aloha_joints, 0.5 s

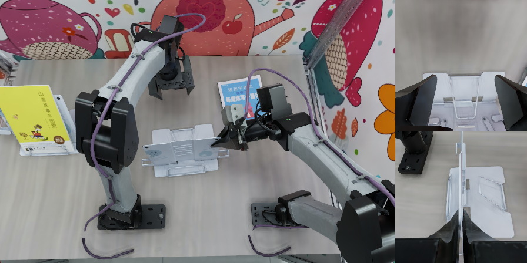R joints 17 73 39 -27 -71 -56, 186 -18 148, -12 95 -29, 99 10 -6, 3. L joints -17 113 95 -61 -1 -26, 372 102 105, 20 -4 -98, 14 -99 7, 82. Camera -23 28 810, 35 0 -94, -2 -100 -1
[-0.303, 1.981, 1.664, -1.056, -0.021, -0.447, 0.94, 0.292, 1.274, 0.687, -0.479, -1.232, -0.981, 0.03]

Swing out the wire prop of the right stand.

[-0.303, 1.979, 1.660, -1.056, -0.021, -0.447, 0.94, 0.279, 1.469, 0.851, -0.644, -1.266, -1.040, 0.00]
